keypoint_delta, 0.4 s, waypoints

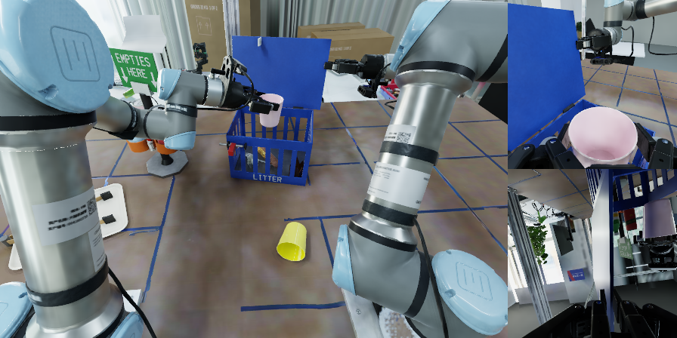R 231 320 833, -100 -2 9, -8 -20 -98, 13. L 48 372 694, 86 36 35, 39 -5 -92, 75. Camera 651, -1 68 73, 100 2 0

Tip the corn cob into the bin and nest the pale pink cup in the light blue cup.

R500500500500499496501501505 L498498500484501536516497462
